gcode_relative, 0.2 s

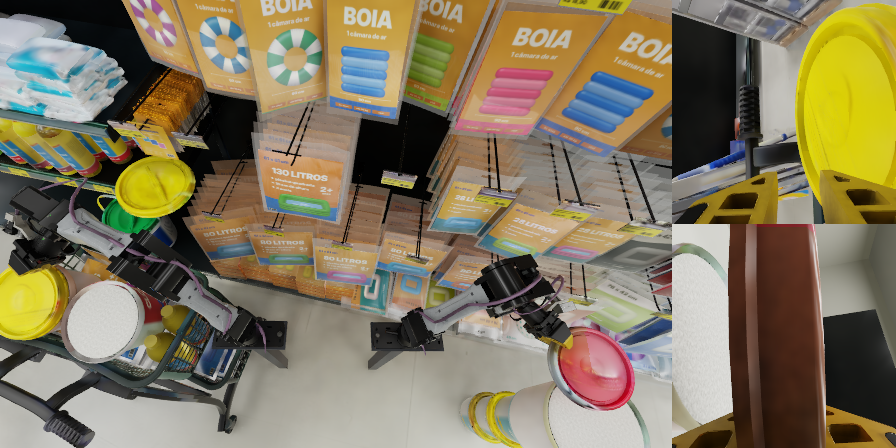R -32 -630 945, -76 -64 -6, -13 6 99, 21. L 98 720 1102, -51 71 -49, 58 -14 -80, 20. Camera -172 2 1838, 49 -2 -87, 1 -100 2

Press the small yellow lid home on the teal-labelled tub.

T1 G91 G1 X22.9 Y19.3 Z46.8 A-5.9 B-1.2 C7.8 S0.0
T2 G91 G1 X-18.3 Y22.8 Z-14.1 A-3.9 B-13.7 C2.8 S12.0
